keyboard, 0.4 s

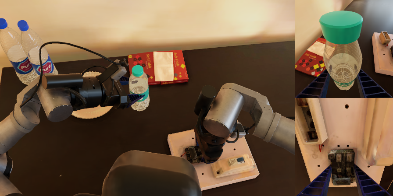R 166 940 337, 0 100 0, 24 0 -97, 48. L -27 840 512, 80 45 39, 44 0 -90, 52. Camera 994, 0 87 49, 100 0 0

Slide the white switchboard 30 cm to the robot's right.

R> d42 s5 e2 x44 L> d29 f2 s48 e7 x40
